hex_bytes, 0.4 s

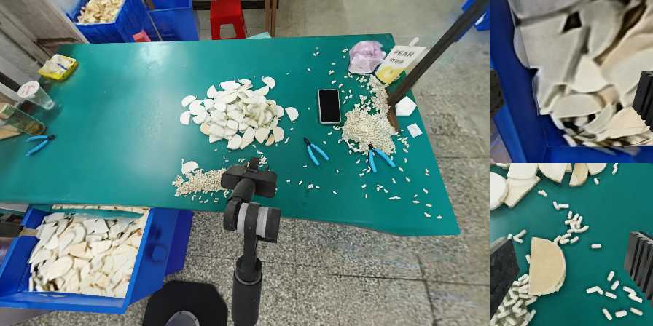R -11 593 242, 16 74 65, 97 0 -24, 65. L -872 681 55, -1 100 -3, 100 0 -10, 80. Camera 686, -8 91 40, 100 8 0

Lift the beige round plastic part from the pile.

7387CC9B280F81F80337E800800800800800800000
